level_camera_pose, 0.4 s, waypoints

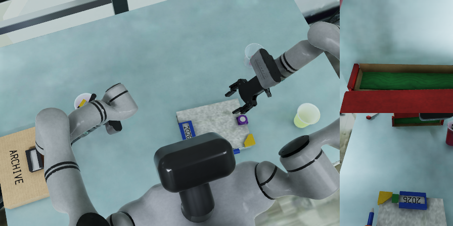R 190 993 416, -56 80 -19, -32 0 95, 54. L -356 1085 305, -71 67 -21, 32 4 -95, 35. Camera 1194, 0 93 36, 100 0 0
R548748354444580481468500595054 L411771326429567479532504405035

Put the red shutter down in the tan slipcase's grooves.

R548748354444581482470500595054 L410772325428566479531504405000
